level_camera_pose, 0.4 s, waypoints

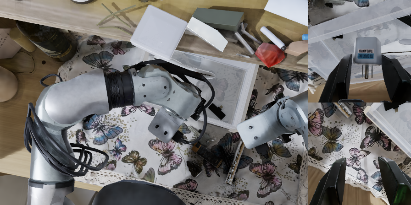R 238 701 67, 0 100 -1, -39 1 92, 37. L 71 717 121, 15 97 19, -80 1 60, 36. Camera 832, 0 99 15, 100 0 0
R559675267500600499461501592037 L518679280515597519420501560036

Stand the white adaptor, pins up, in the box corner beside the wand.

R559675267500600499461501592038 L538679292561575525461500592000
